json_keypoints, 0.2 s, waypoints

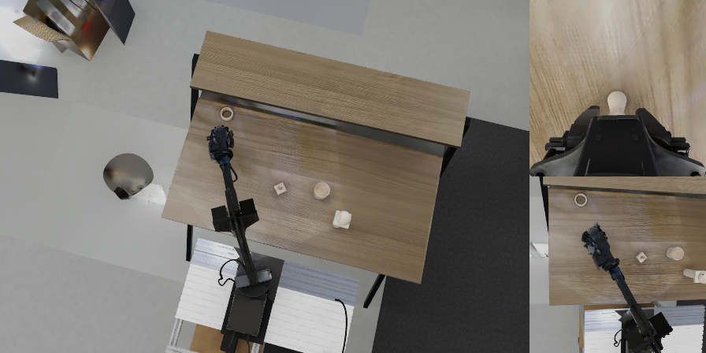R 348 170 53, 0 0 -100, 98 -21 0, 35. Camera 10 -38 1368, 21 6 -98, 22 -97 -1
{"arm": {"points": [348.2, 170.4, 173.2, 321.2, 175.7, 53.3, 374.9, 164.2, 53.2]}}

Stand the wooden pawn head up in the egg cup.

{"arm": {"points": [348.2, 170.3, 171.2, 332.1, 173.3, 51.2, 364.0, 166.7, 51.2]}}
